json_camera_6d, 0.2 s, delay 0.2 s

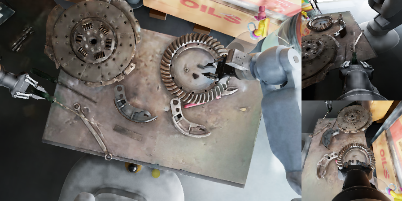R 191 -106 880, -41 -7 91, 29 -96 6, 23. L -393 -20 922, 51 34 79, -50 86 -5, 22. Camera 995, -1 -6 -100
{"right": {"position": [0.191, -0.106, 0.880], "rotation": [-0.867, -0.283, -0.411, 0.286, -0.957, 0.057], "gripper": 0.023}, "left": {"position": [-0.393, -0.020, 0.922], "rotation": [0.703, 0.374, -0.606, -0.500, 0.865, -0.046], "gripper": 0.022}}

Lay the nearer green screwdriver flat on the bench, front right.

{"right": {"position": [0.146, -0.051, 0.864], "rotation": [-0.859, -0.249, -0.447, 0.277, -0.961, 0.001], "gripper": 0.030}, "left": {"position": [-0.357, 0.004, 0.906], "rotation": [0.716, 0.362, -0.596, -0.443, 0.897, 0.013], "gripper": 0.000}}
